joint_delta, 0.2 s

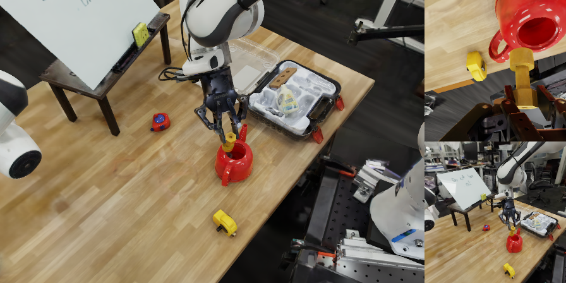R joints -52 27 44 -121 4 111 -147, 439 10 175, -44 42 -79, -68 -73 -1, 28. Camera 283 457 807, 24 -53 -81, -91 -41 0

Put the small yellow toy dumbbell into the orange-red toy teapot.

R491550489555477443494472
